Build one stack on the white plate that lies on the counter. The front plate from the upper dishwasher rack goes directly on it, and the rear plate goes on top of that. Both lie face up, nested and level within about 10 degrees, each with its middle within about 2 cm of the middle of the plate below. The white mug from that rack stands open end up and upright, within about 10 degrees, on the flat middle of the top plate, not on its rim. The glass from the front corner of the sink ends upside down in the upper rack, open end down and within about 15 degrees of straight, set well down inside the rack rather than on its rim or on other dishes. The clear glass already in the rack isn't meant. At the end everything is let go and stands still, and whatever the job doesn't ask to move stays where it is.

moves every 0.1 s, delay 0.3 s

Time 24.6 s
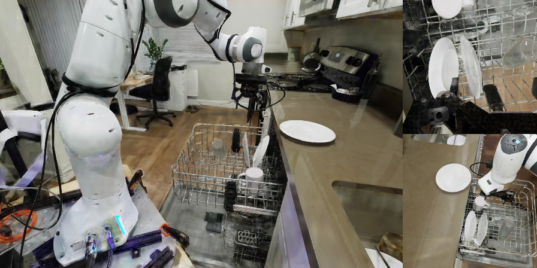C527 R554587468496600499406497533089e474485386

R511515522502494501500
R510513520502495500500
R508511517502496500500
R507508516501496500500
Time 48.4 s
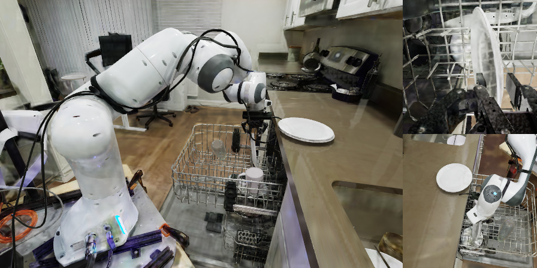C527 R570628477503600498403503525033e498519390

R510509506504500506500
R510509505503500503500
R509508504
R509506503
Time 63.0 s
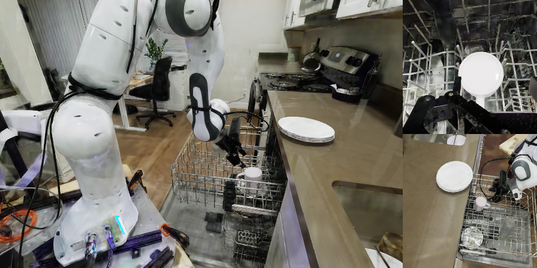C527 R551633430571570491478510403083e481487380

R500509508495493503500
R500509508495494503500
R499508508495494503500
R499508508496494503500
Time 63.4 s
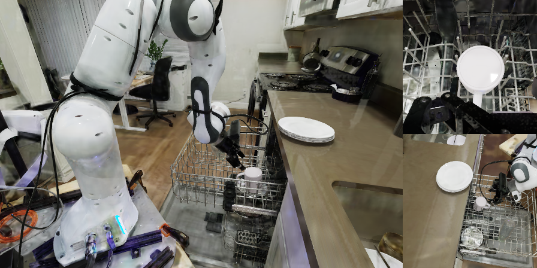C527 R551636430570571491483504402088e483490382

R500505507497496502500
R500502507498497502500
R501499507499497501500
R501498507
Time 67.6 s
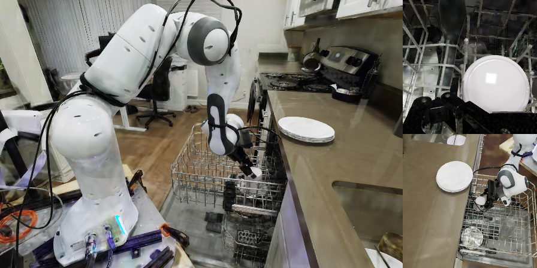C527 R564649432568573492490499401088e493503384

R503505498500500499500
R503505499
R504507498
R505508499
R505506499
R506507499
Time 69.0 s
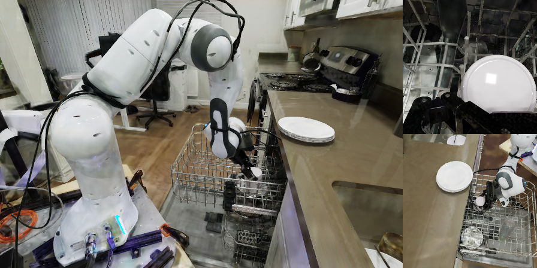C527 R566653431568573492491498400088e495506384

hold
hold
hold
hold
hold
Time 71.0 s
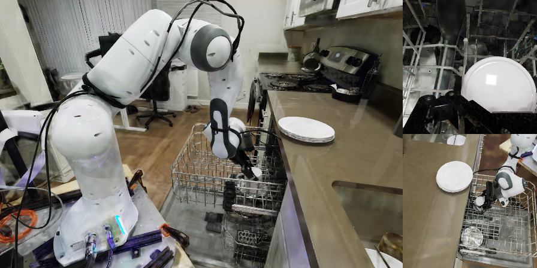C527 R566653431569572492490499401082e494506385

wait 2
R495481500
R490463501
R485445502
R480429501
R477421499503502505490
R474419496506503509490
R474420492510506513490
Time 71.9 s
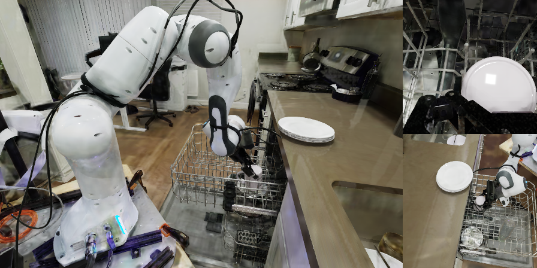C527 R566646432569572492489499401082e491500383

R475422488513508516490
R476425486514509518490
R477427483514509518490
R478428481514509518490
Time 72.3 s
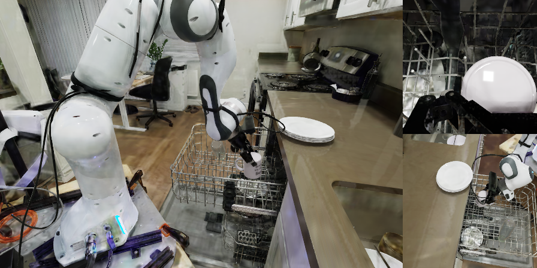C527 R561627431561579493480506402082e482487376

R478432482514509516490
R481446486511506511490
R482449486510505510490
R484461489508503507490
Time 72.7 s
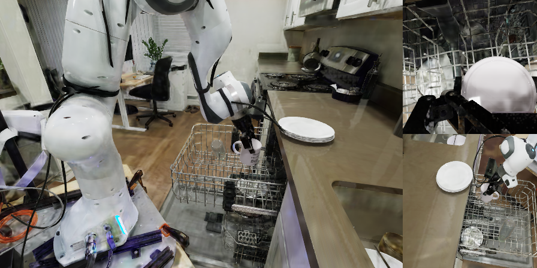C527 R557609428543590498465515407082e472476367

R486458488509504508490
R489463489507503506490
R490456485509505509490
R490449481510507511490
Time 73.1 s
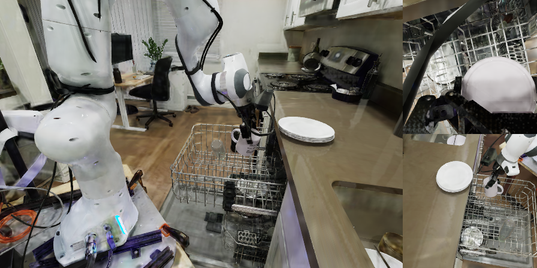C527 R554598426532595505456519412082e462470362

R493446476512508513490
R496443474514509514490
R502447472515509514490
R507452471516509515490
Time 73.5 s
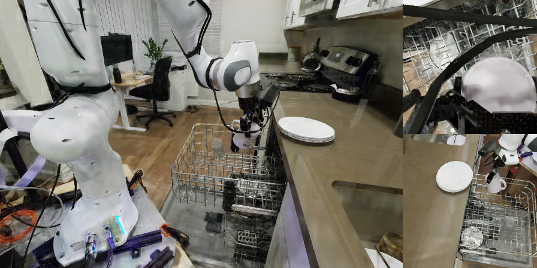C527 R551589423520597513446522419082e453467360

R514460468517509515490
R518466466517509516490
R523474465518508516490
R527480465518508515490
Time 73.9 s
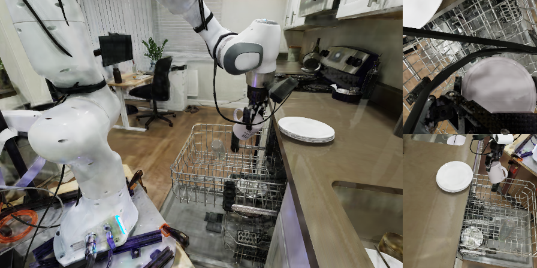C527 R551577413505597525433522429082e447465358

R526485476515505511490
R529490477515505510490
R530492477516505510490
R529492478515505510490
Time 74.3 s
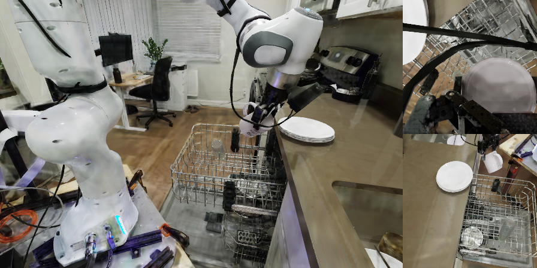C527 R555573400493592537422518440082e451466354

R532492473516505510490
R534492470516506510490
R533491473516505509490
R534491471516505510490
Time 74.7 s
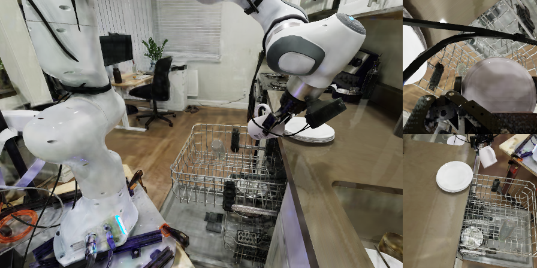C527 R561574391485587548416514448082e461469350

R535490470517506510490
R534490473516505509490
R535490471517506509490
R536490469517507510490
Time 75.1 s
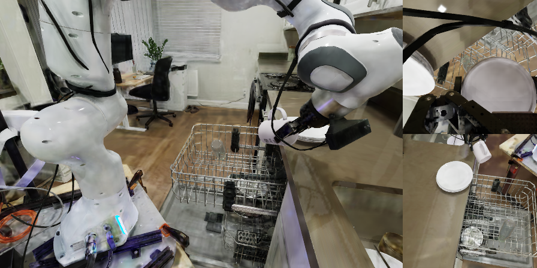C527 R567575381478578558411508456082e472474345

R535489472516507510490
R534493473514506509490
R532496477513505507490
R530496481511505505490
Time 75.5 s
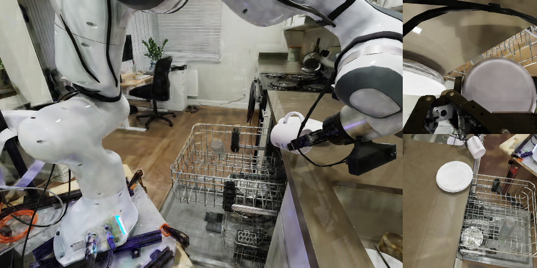C527 R574576371474568569407503463082e482482338

R524494488509504503490
R520494492507502501490
R517494495506501500490
R515494496505501499490
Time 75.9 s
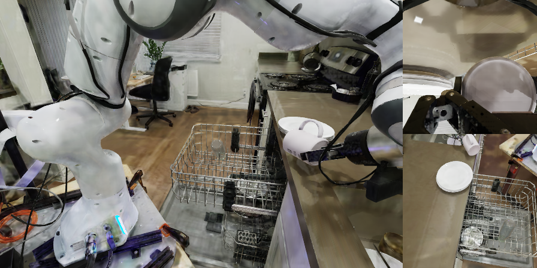C527 R579580363473560575405498467082e490490333

R513494496505501499490
R512493496505501499490
R511493495505501498490
R511493495504501498490
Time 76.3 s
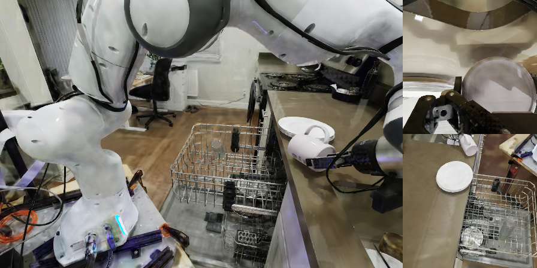C527 R582582362472559576405497468082e493494331

R510493495504501498490
R510492496504501498490
R509492496504501498490
R509492497504501498490
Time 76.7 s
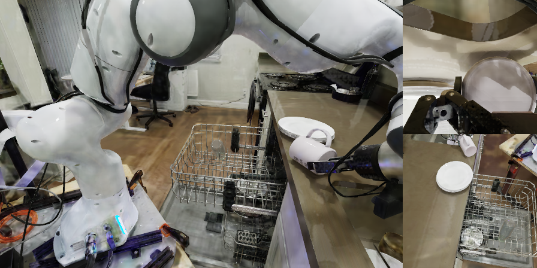C527 R583584361472558576405497468082e495496330

R508491497504501498490
R508491497503501498490
R508491497503501498490
R507491498503501498490
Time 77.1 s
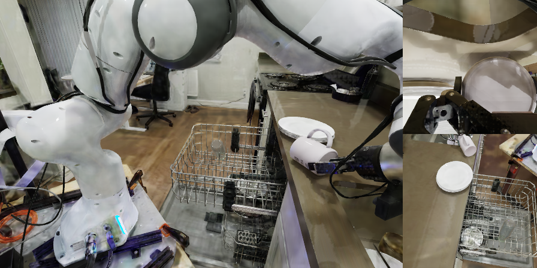C527 R583584361472558576405497468082e495497330

R505492500503501498490
R502494501
R500496502
R498498502
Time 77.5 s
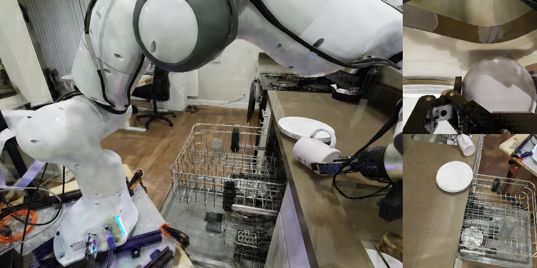C527 R585583360474557578405498469082e496498329

R498499501
hold
R499503501
R498506501
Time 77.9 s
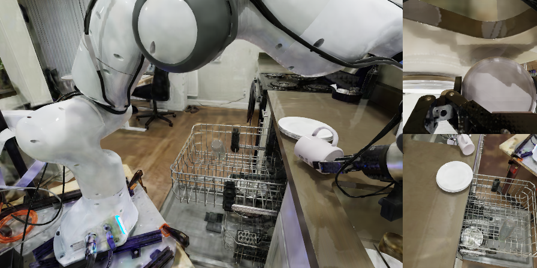C527 R585582360474556579405499469082e496498329

R498507501
R498509501
R499511501
R499511501
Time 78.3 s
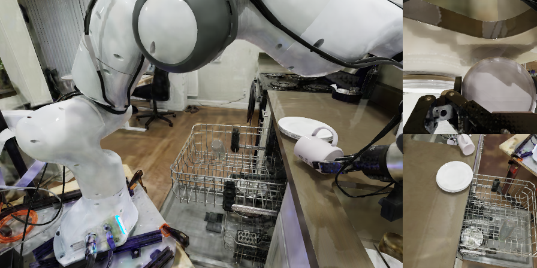C527 R585582360474556579405500469082e496498329

R499512501
R500513501
R500511500
R501512500
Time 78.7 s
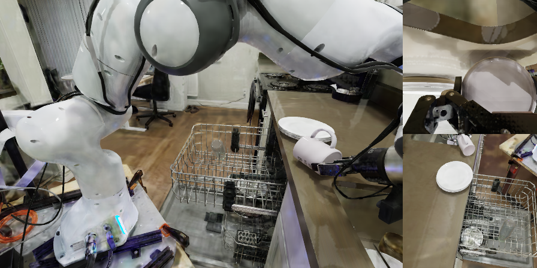C527 R585584360473555579405500468082e496499328

R501514500
R501515500
R501515500
R501515500
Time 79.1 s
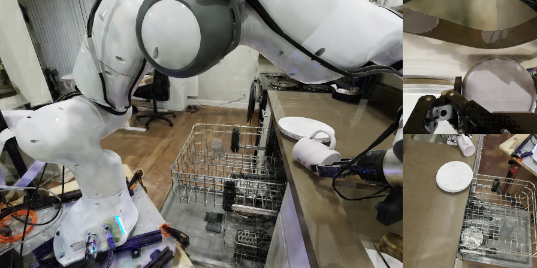C527 R585585360473555579405500468082e496499328

R501515500
R501515500
R501515500
R500500500500500500490
hold
hold
hold
R500500500500500500514
R500500500500500500507
R500500500500500500507
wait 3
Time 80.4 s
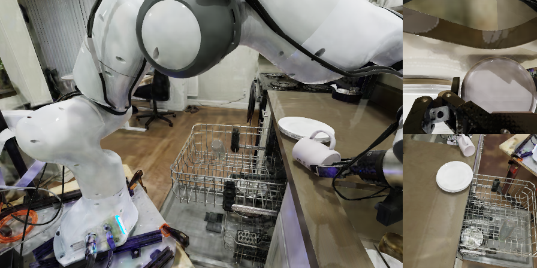C527 R585585361473555579405500468089e497499328

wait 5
R499496496492500498500
R498492492484500495500
R495487490477500493500
R491482492473500493500
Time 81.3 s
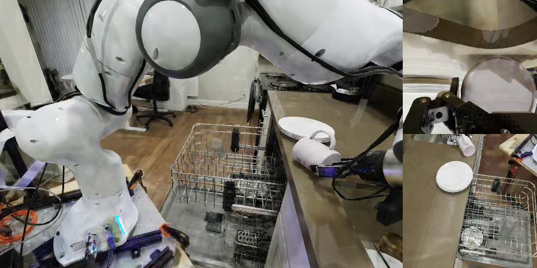C527 R585585360474555579405500468089e496498329

R487480497472500493500
R486482500471501493500
R484486503471502492500
R484489505472502492500
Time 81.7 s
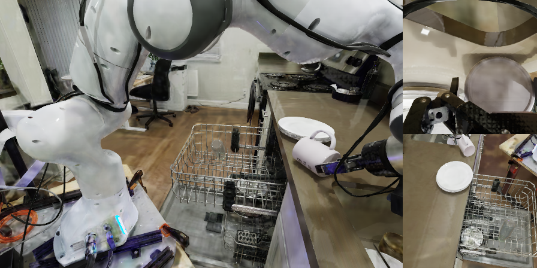C527 R587582358478572565406502467089e491492333

R482491506472502492500
R482491505473502492500
R482493506473503492500
R483493506473503492500
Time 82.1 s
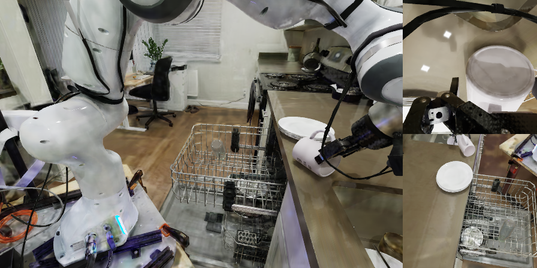C527 R587579360485589543406501466089e483482342

R483494507473503492500
R484495508473503491500
R485495508474503490500
R486496508474502490500
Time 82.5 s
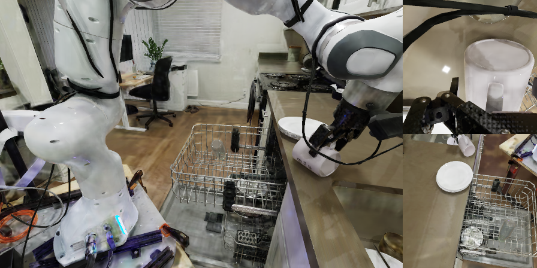C527 R585578363493598517406499466089e475476349

R486496506475502490500
R488496506475502490500
R489495505475503490500
R490495505475503489500
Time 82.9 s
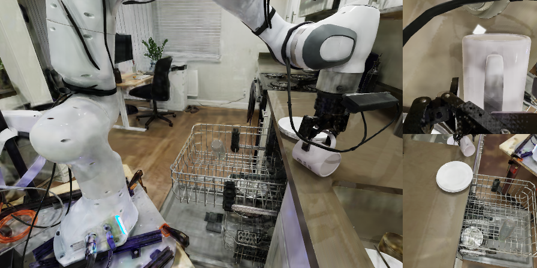C527 R583577368502600490406498466089e470473354

R492495502483503492500
R492496500483503492500
R494495497482503493500
R495495495484503494500
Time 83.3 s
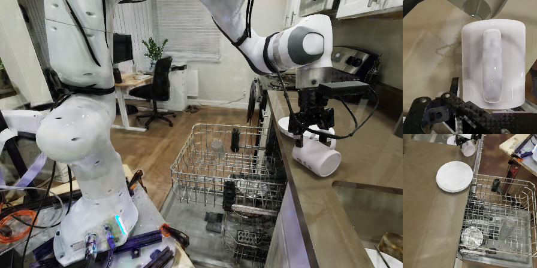C527 R581578372511594467406499466089e468472358

R496497498481503493500
R499499498479503492500
R501500499475503491500
R503502500474503490500
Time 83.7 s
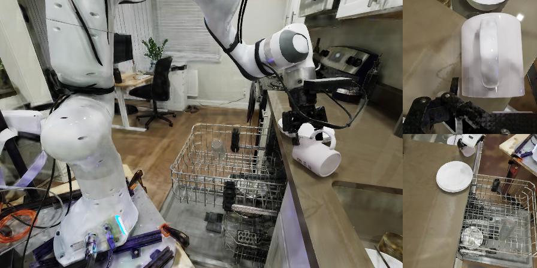C527 R580577372516587453406499466089e468472361

R505500500481503492500
R507498499489503494500
R507494496494503496500
R507491493496503497500
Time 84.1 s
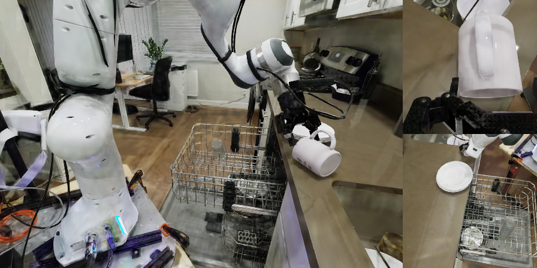C527 R579579373522572435406498466089e470474365

R506490493497503497500
R504492495497502497500
R503494498498502498500
R501498500
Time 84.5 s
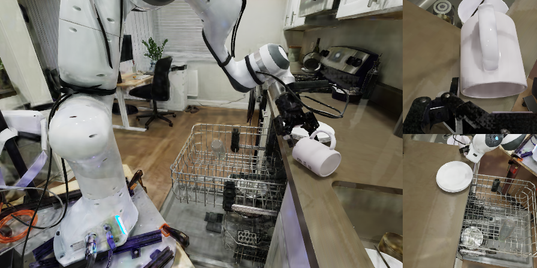C527 R580579373523570432406498467089e471476367

hold
hold
hold
hold
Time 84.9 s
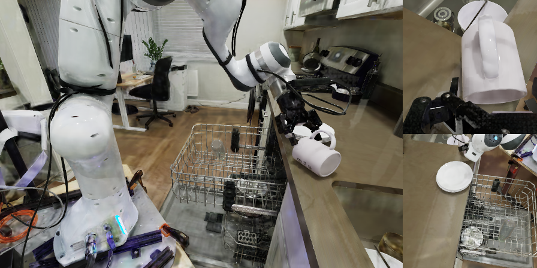C527 R581577373523568431405499468089e471476368

hold
hold
hold
R500506497498498499500
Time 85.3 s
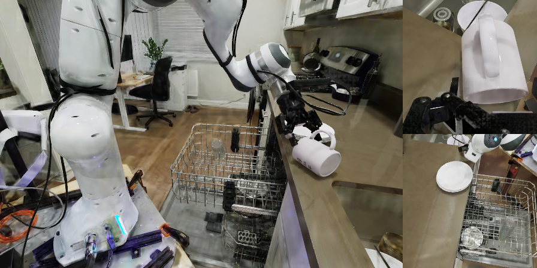C527 R581577372523568430405499468089e472476368

R501511494497498499500
R501515493496497498500
R499514494498498499500
R498514495498498499500
R497512496499497499500
R497511497499497499500
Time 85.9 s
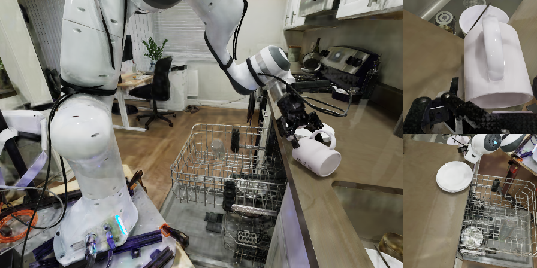C527 R582579371524565428406499467089e473477369

R497512497499497499500
R498513497499497498500
R498513497500497498500
R497511498
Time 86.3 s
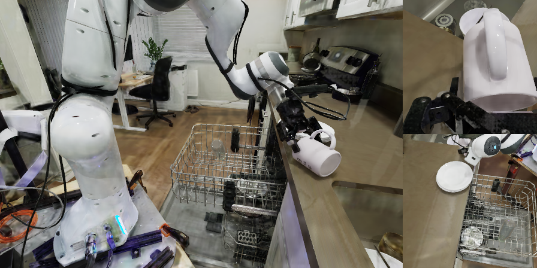C527 R582582369526562426406499466089e474478369

R497508499
R497505500
R497504500
R496504500
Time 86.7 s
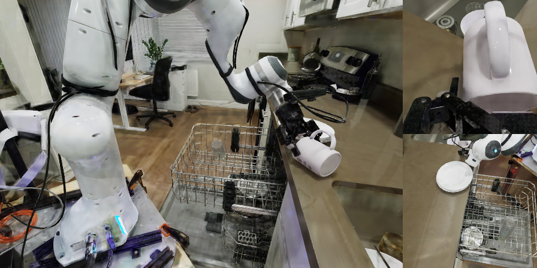C527 R583584368527560425406499465089e475479370

R496504501
R496503500
R496501500
R496498499
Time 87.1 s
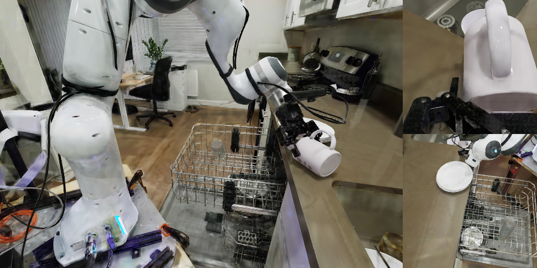C527 R583585369528561426407500464089e475479370

R497497499
R498497499
R499498500
hold
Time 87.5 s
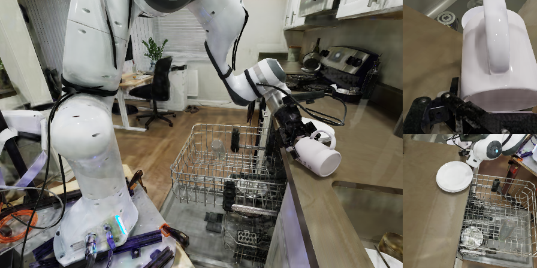C527 R582585369529562427407500464089e475478369

hold
hold
hold
hold
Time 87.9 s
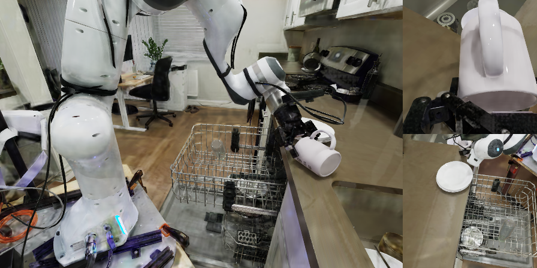C527 R581585368529562427407500464089e474477369

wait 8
R501501500500500501460
R501501500500500501460
R502500500500500501460
R501500500500500501460
R501500500500500501460
R501500500500500501460
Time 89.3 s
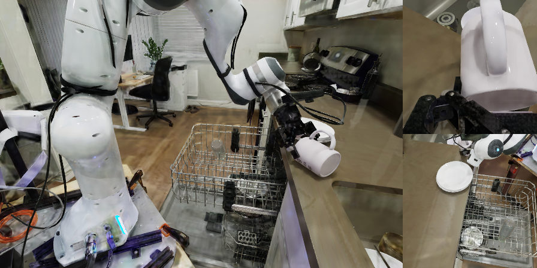C527 R581585368529562427407500464082e474477369

hold
hold
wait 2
R501487501507501503490
R500473502515502505490
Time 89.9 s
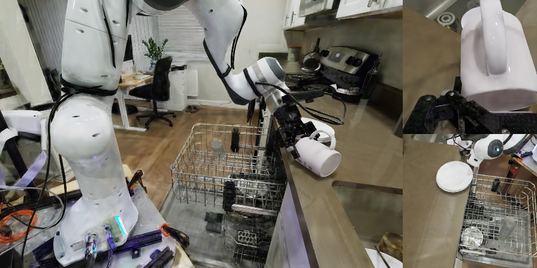C527 R582585368529562427407500463082e474477369

R502463508521502506490
R503456513525501506490
R505454520525501506490
R506457528525501506490
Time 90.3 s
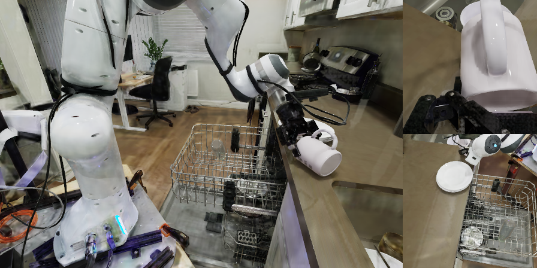C527 R583583370524570433406499465082e473477367

R508462534525501506490
R510466537524500506490
R511468537524501506490
R511469536524501507490
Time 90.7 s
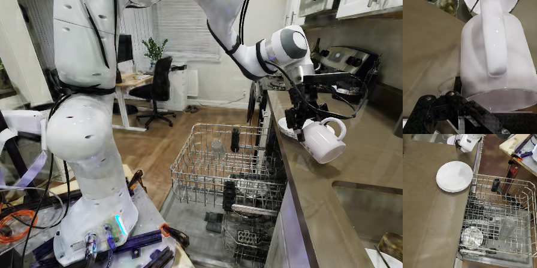C527 R585572376516587454405501468082e470474363

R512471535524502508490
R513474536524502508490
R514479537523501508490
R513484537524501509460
